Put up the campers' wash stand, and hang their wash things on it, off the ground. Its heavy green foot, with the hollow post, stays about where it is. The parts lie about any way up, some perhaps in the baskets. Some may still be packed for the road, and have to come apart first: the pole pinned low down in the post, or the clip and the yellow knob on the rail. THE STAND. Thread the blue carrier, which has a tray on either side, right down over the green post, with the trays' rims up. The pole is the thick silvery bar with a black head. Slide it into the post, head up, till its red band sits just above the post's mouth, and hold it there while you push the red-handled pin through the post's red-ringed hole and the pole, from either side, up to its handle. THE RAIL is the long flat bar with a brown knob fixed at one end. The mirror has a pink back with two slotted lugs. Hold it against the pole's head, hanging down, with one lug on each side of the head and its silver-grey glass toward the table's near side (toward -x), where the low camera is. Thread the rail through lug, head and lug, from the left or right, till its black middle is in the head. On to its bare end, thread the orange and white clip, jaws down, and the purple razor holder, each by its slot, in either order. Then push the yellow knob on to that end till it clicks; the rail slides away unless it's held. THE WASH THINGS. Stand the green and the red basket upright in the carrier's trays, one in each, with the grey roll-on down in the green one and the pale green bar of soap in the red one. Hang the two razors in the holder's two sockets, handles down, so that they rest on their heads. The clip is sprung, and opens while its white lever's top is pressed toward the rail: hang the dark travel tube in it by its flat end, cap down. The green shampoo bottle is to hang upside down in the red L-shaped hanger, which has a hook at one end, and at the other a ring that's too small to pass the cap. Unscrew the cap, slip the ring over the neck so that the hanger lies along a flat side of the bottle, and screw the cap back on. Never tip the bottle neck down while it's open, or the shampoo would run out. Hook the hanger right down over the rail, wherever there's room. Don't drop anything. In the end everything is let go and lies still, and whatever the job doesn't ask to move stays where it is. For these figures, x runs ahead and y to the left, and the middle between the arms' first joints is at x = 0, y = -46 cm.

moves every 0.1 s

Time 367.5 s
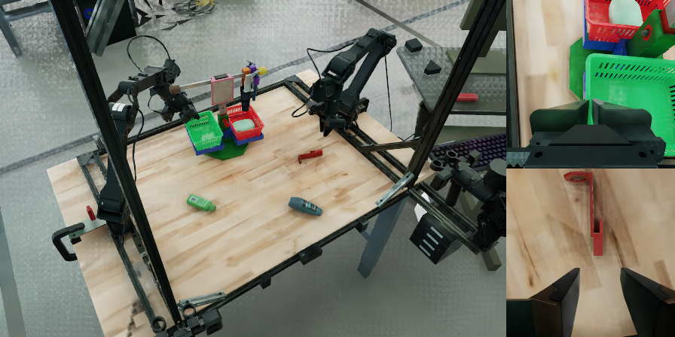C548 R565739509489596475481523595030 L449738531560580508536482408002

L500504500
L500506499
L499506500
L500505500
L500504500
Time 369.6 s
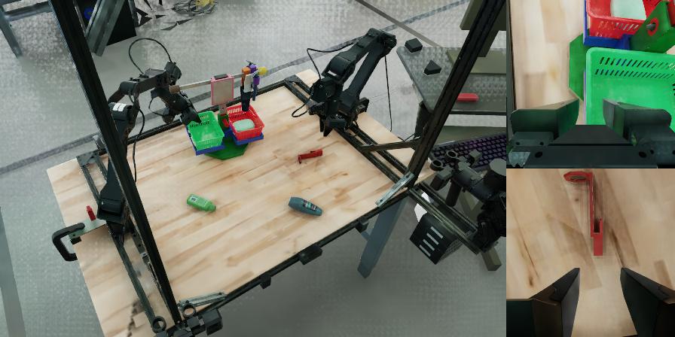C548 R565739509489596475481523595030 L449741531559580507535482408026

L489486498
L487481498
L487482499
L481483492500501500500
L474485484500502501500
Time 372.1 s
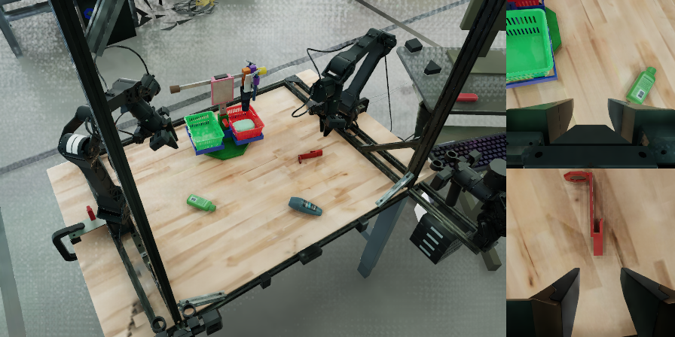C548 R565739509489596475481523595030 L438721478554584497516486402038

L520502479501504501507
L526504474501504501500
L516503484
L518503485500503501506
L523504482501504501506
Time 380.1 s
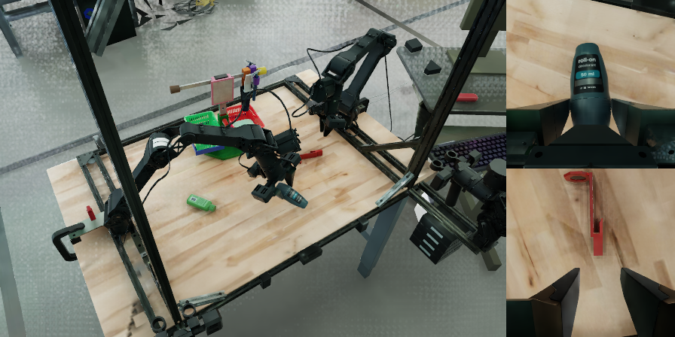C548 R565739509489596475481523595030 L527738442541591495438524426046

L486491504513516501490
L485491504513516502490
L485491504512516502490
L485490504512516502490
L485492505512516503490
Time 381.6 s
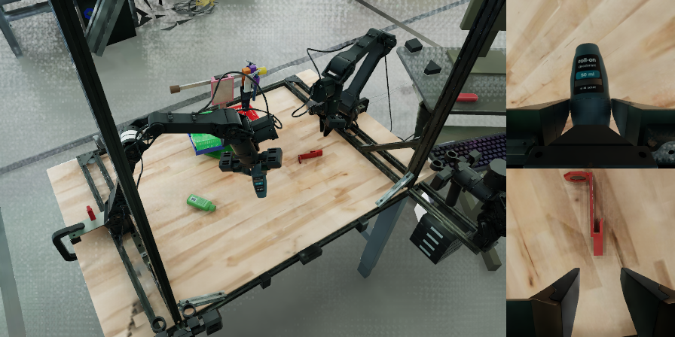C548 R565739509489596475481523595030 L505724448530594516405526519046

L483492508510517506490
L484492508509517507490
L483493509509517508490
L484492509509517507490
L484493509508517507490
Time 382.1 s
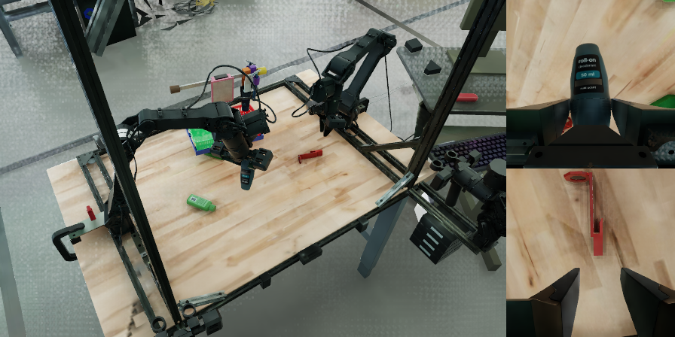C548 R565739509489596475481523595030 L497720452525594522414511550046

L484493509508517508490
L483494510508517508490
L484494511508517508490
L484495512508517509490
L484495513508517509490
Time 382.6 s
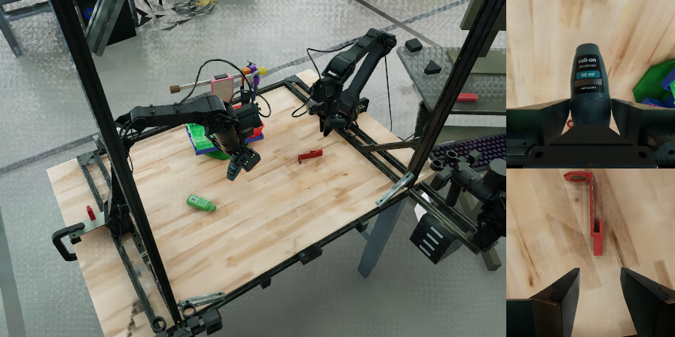C548 R565739509489596475481523595030 L489717457519594528432492573046

L484496513507517509490
L484497513506517510490
L485497513506517510490
L485498514506517510490
L486499515506517510490
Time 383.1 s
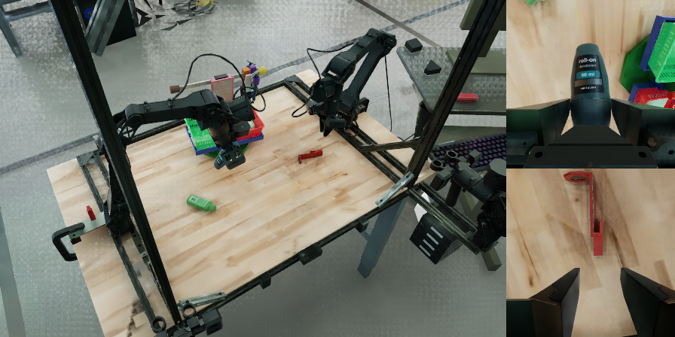C548 R565739509489596475481523595030 L482716463513594532460475588046

L486499516506517510490
L486499516505517511490
L486500516505517511490
L488500516505516511490
L489501516504515510490
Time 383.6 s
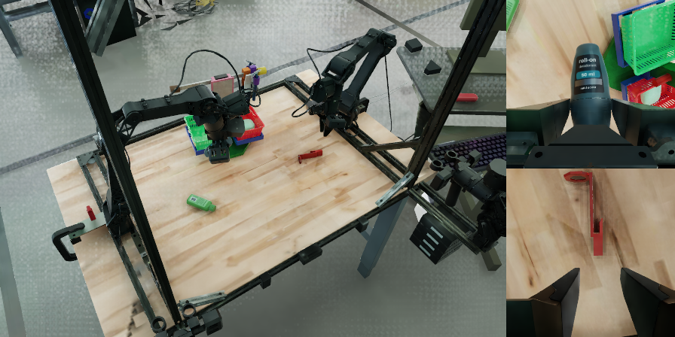C548 R565739509489596475481523595030 L475716471506593537492464593046

L491502514503513509490
L492502511502510507490
L496501506501506504490
L497501505501505504490
L497500506501505504490
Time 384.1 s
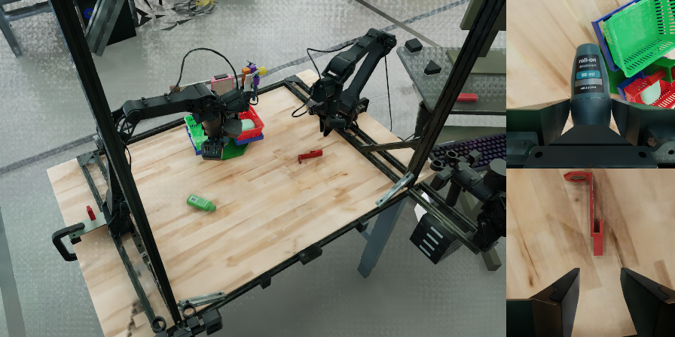C548 R565739509489596475481523595030 L472717475503592538507462592046

L496500506501505504490
L497500505501504503490
L498500504501504503490
L497500505501504503490
L497501505501504503490
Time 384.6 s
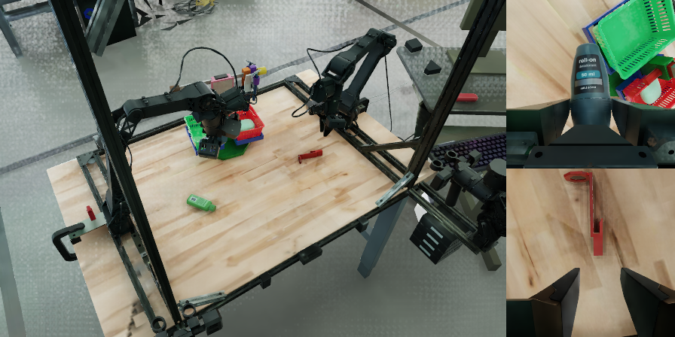C548 R565739509489596475481523595030 L470717477501592539518461590046

L499500504501503502490
L499501502
hold
hold
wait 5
L497501505501504503490
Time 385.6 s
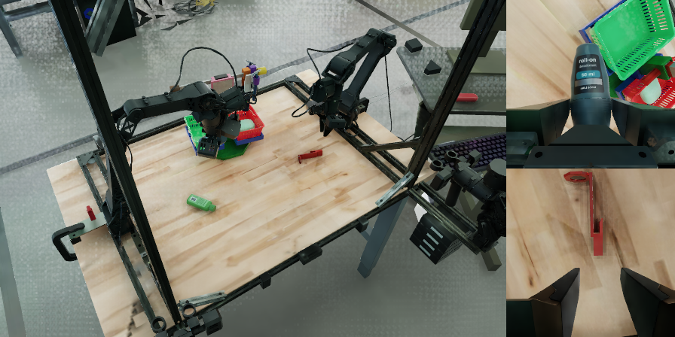C548 R565739509489596475481523595030 L470717478500592540521461590046

L494502511502509507490
L492503516502514510490
L491504518502516512490
L492504518501517513490
L492504519501516513490
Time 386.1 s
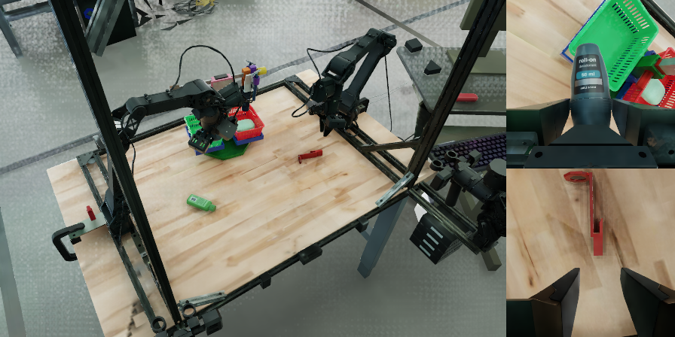C548 R565739509489596475481523595030 L465719486494590542549466580046

L492505519501516513490
L491505519501517513490
L492506519500517513490
L493506519500516513490
L494507519500516514490
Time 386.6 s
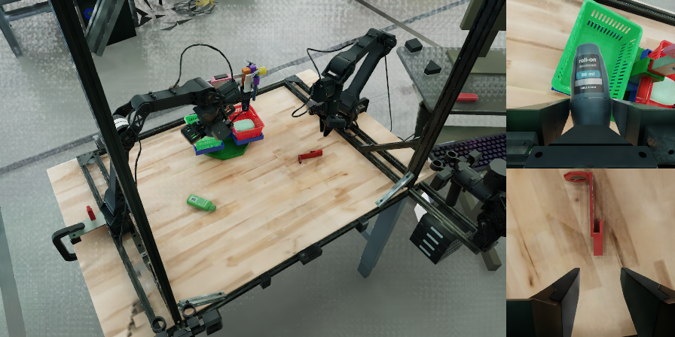C548 R565739509489596475481523595030 L461722496486588545576480562046

L493506519499516514490
L493506519499516514490
L494506519499516514490
L494509519499514512490
L495512517498512511490
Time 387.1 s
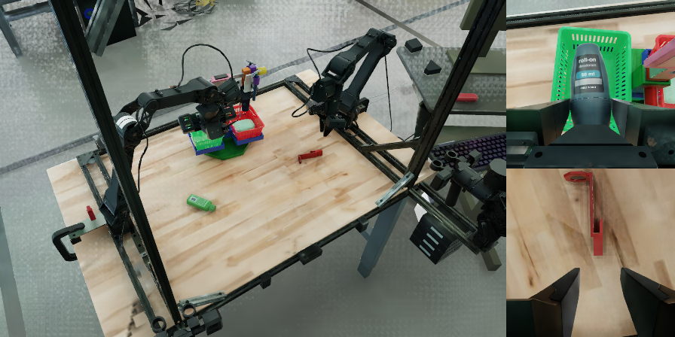C548 R565739509489596475481523595030 L457726505479585548592500540046

L495519514499507507490
L496523511499503503490
L498516506
L499514503
L500515502
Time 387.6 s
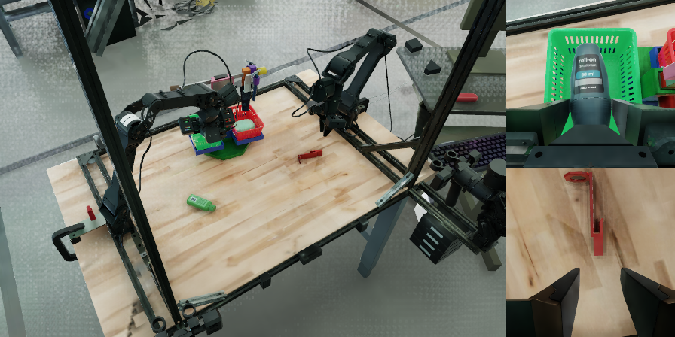C548 R565739509489596475481523595030 L456734509478585547593505536046

L501513502
L500511501
L500509500
L500510500
L500507500
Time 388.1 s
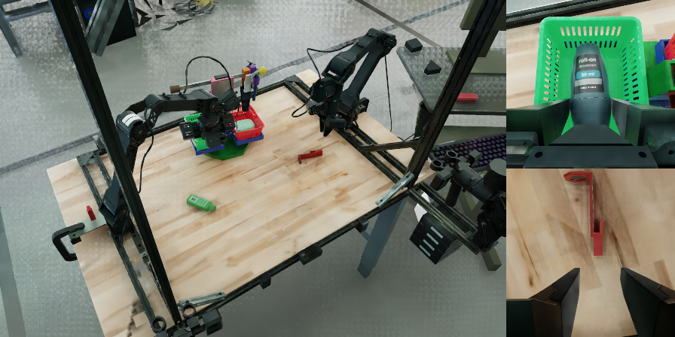C548 R565739509489596475481523595030 L456740510478585547593505535046

L500505500
L501504500
L501504500
L500505500
L499506500
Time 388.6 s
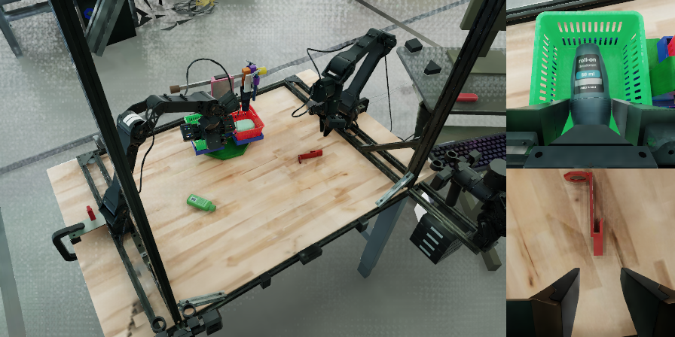C548 R565739509489596475481523595030 L456742510478585548593505535046

L500505500
L501503500
hold
hold
hold
hold
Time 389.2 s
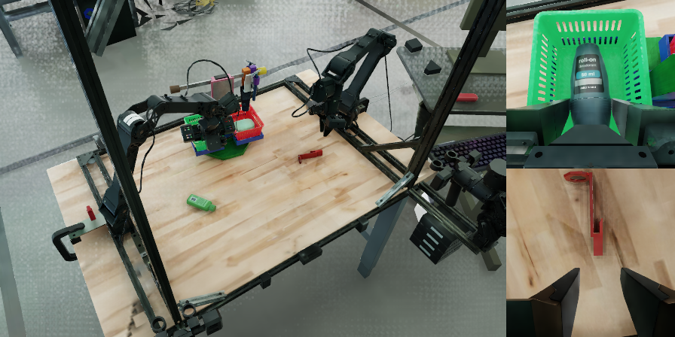C548 R565739509489596475481523595030 L456743510478585547593505535046

L500500499500500500514
L500500500501500500509
L500501499500500500507
hold
hold
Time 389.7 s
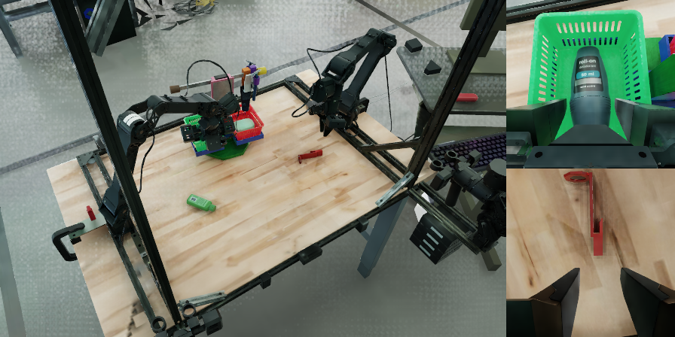C548 R565739509489596475481523595030 L456743510478585548593505535054

hold
L502488494
L505476488
L506464480498498498500
L503460473496496497500
L500459467493492493500
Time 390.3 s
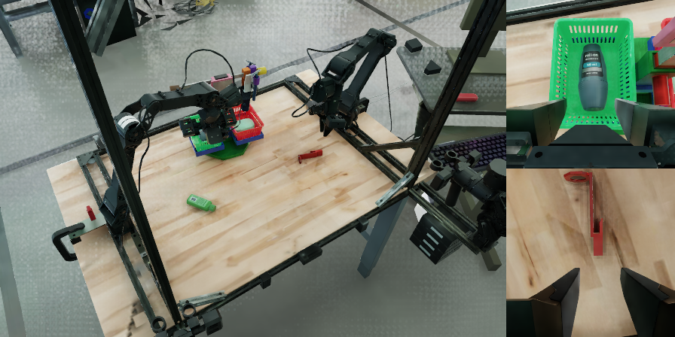C548 R565739509489596475481523595030 L458728501479587544592503539054

L497463463490489490500
L496473463489488490500
L496481465490488490500
L498489475493491493500
L498493473492491492504
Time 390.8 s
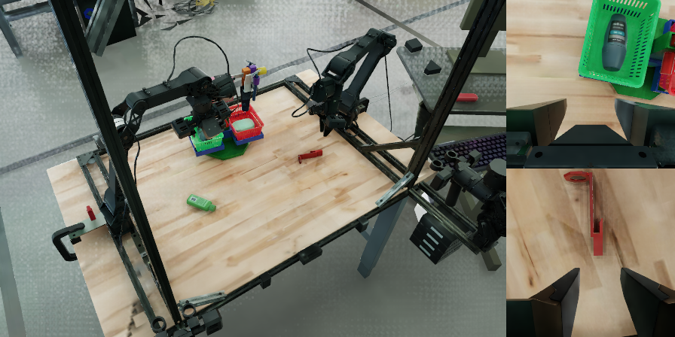C548 R565739509489596475481523595030 L457716485487595527583496556055

L497497467490489491500
L498498475493492494500
L498505476493492494500
L498511470492491492500
L498510475492492493500
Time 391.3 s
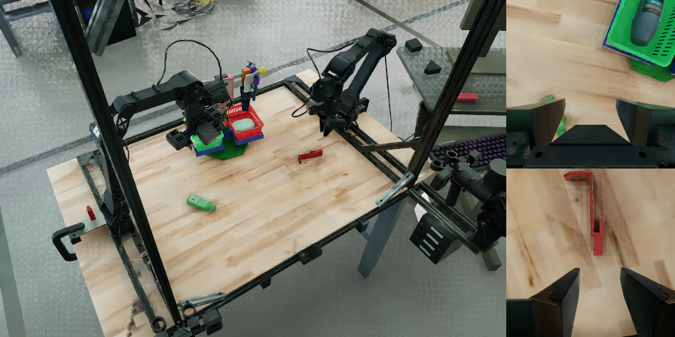C548 R565739509489596475481523595030 L456718471496599512572494569057

L499514477493492493500
L498519475493492493500
L498521474492492493500
L498522476493492493500
L498526477493492493500
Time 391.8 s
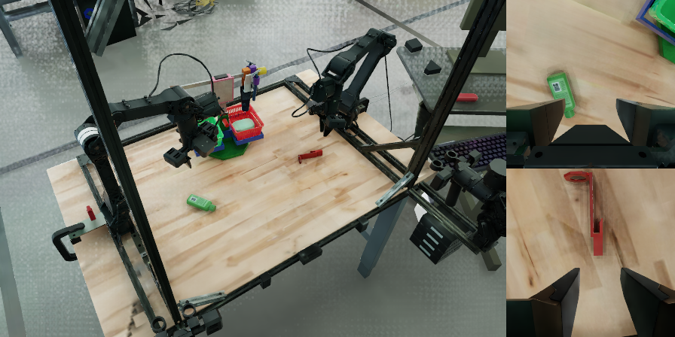C548 R565739509489596475481523595030 L455727460507600501561495579057

L498530476493491494500
L499519485495495496500
L500519486496496496500
L500524485496495495500
L499527483495494495500
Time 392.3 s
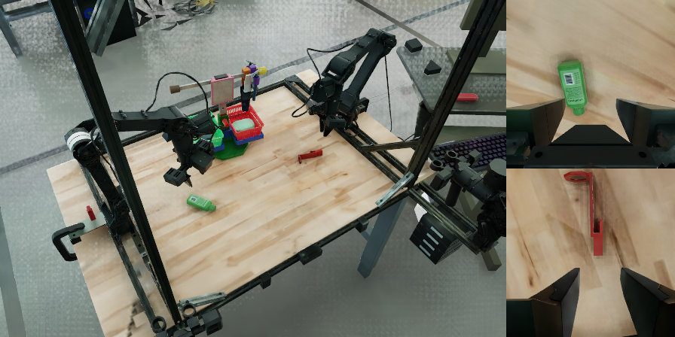C548 R565739509489596475481523595030 L454737452515599494553497585057

L499523486495495496500
L499513492497497498500
L499510494498498499500
L499511494499498499500
L499512493498498498500
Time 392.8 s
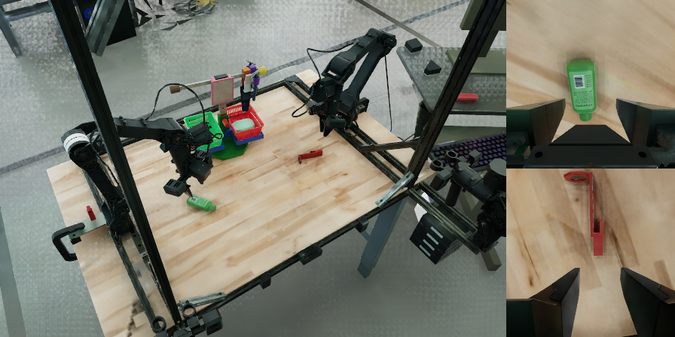C548 R565739509489596475481523595030 L454745447520597490548499588057

L499510495
L499508495498498499500
L499506496
L500505497
L499505497499499499500
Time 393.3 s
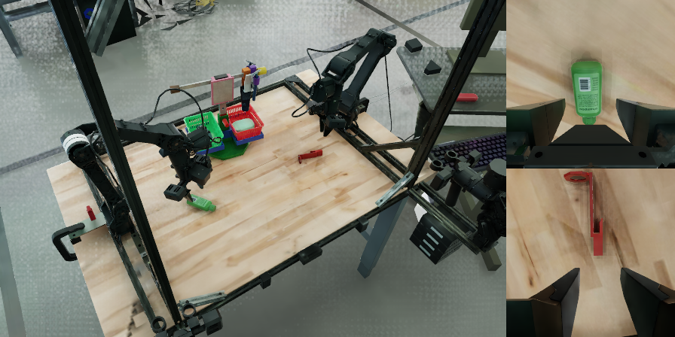C548 R565739509489596475481523595030 L454749445522597489546500589057

L499505497
L500505497
L499504498
L499502499
hold
